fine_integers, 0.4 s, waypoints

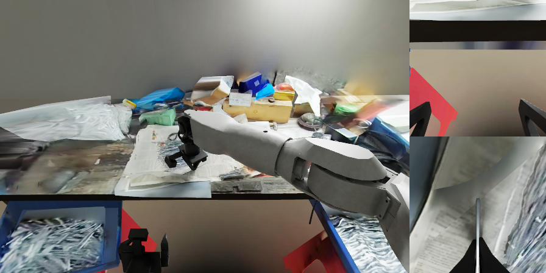R 694 122 12, -1 0 -100, 82 57 0, 3. L 443 243 -28, 92 1 -39, 0 -100 0, 89. Base. Camera 159 61 605, 77 2 -63, 2 -100 -2
69432,12202,1230,-14494,-27804,-5,316,44263,24297,-2842,-26151,-22,-17316,8900,0,0,0

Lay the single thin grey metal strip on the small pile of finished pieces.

69011,12361,1500,-14331,-27878,-25,0,44263,24298,-2842,-26151,-22,-17316,8900,0,0,0
